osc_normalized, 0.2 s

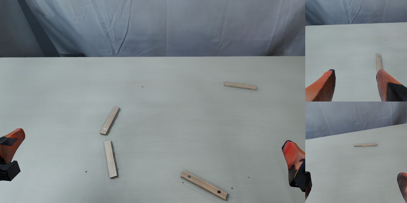R 176 -290 176, 97 3 -24, -2 -98 -19, 99. L 198 262 202, 93 -16 -34, -16 -99 3, 46. Camera -12 -2 497, 70 1 -71, 0 -100 -1

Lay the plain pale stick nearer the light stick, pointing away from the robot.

[0.000, 0.000, 0.000, 0.000, 0.000, 0.000, -0.99, 0.082, -0.099, 0.001, -0.093, 0.213, -0.019, 0.12]
